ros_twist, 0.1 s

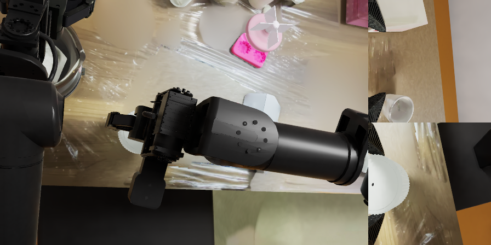R 199 63 51, 0 2 -100, 28 96 2, 86. L 477 225 166, 79 -14 -59, -17 -99 1, 95. Camera 154 202 851, 8 -28 -96, -3 -96 28

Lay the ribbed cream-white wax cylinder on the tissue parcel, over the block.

right_twist: {linear: {x: 0.018, y: -0.144, z: 0.066}, angular: {x: 0.07, y: -0.06, z: -0.02}}
right_gripper: {position: 0.070}
left_twist: {linear: {x: 0.000, y: 0.000, z: 0.000}, angular: {x: 0.00, y: 0.00, z: 0.00}}
left_gripper: {position: 0.095}
